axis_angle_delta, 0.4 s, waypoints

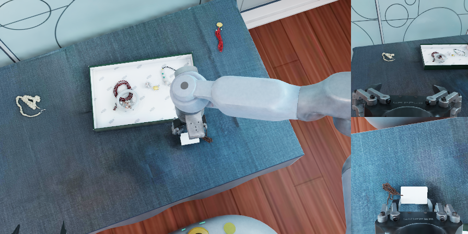R 429 -87 32, -10 2 -99, 17 99 0, 55. L 302 339 238, 79 -19 -59, -26 -97 -2, 104. Camera 182 46 1187, 26 -9 -96, -34 -94 0

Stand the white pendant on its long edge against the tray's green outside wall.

right position: 0.1 0.2 0.8; rotation: 0.88 -0.48 0.05 3.7; gripper: 4.9
